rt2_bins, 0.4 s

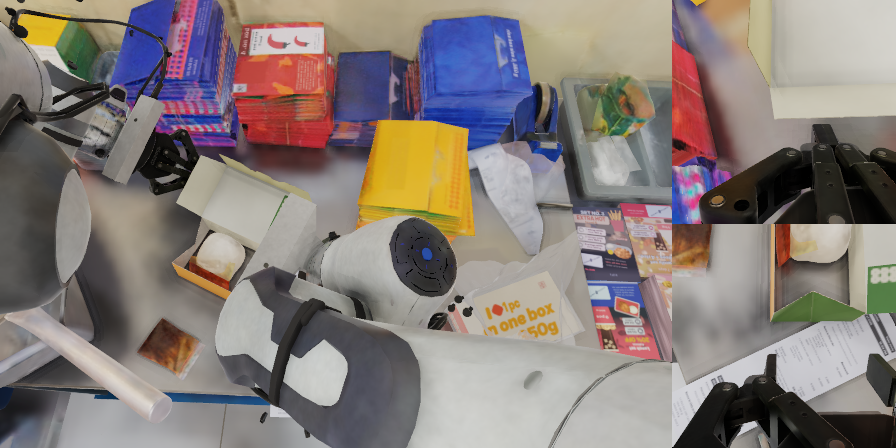R 329 67 108, 15 40 -90, 92 -39 -2, 71. L 547 255 53, -1 -69 -72, -86 38 -35, 1. Camera 152 3 753, 41 1 -91, 4 -100 1

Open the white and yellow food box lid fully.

0 128 127 128 128 127 128 51 120 112 144 130 131 127 252
